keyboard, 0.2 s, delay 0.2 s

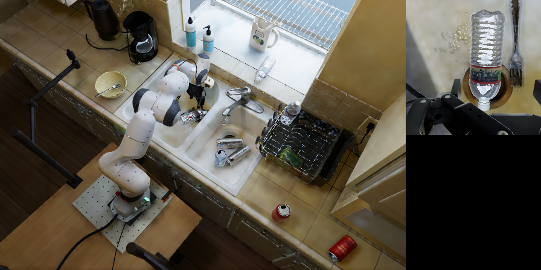R -51 1530 1009, -17 95 -25, -50 14 86, 88. Camera 1417, 0 89 46, 100 0 0

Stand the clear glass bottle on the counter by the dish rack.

> a1 f16 s4
